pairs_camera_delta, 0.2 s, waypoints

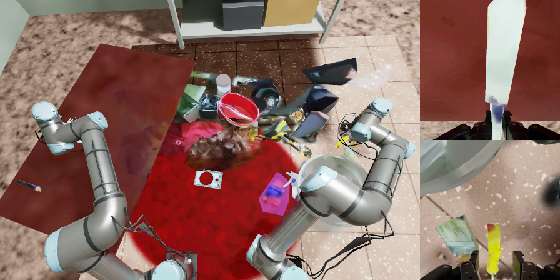R 737 -14 1226, 8 41 91, -63 -69 36, 48. L -742 -45 1082, -48 19 85, -30 88 -36, 17. Camera 1266, -8 -40 -91

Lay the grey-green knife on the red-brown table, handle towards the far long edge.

R: position x=-10 y=+39 z=+60 rotation rx=+0.0 ry=+0.5 rz=+0.8 grip=-6 | L: position x=+4 y=+19 z=+48 rotation rx=-0.3 ry=+0.1 rz=+0.0 grip=-17
